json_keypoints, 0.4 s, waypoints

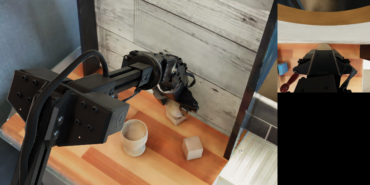R 454 65 54, 36 1 -93, 5 -100 0, 41. Camera 37 -170 672, 50 38 -78, 61 -79 0
{"arm": {"points": [410.4, 63.9, 165.5, 452.2, 95.8, 53.4, 455.1, 35.1, 53.7]}}

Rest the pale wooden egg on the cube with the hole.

{"arm": {"points": [412.8, 65.0, 164.1, 456.0, 105.0, 52.8, 459.6, 29.1, 52.9]}}
